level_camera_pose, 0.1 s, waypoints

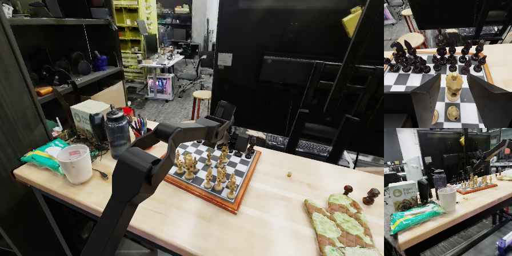R 153 413 639, 37 58 72, 89 0 -46, 41. Camera 541, 2 49 87, 100 -4 0
R538603410537558572589500454041

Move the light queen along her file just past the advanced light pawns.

R537602407537558573589500454042
